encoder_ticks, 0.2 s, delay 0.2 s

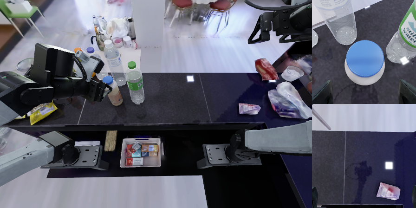R joints -12 76 99 -83 -7 -12, 276 -349 322, 49 1 -87, 3 -100 1, 98. L joints -27 45 36 -37 0 0, 226 194 163, 62 -32 -72, -46 -89 0, 69. Camera -88 0 554, 51 -2 -86, -2 -100 2
1909,2918,3170,1099,1972,1908,98,1742,2561,2459,1629,2051,2049,69

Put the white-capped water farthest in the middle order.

1909,2918,3170,1099,1972,1908,98,1811,2624,2606,1682,2066,2058,60
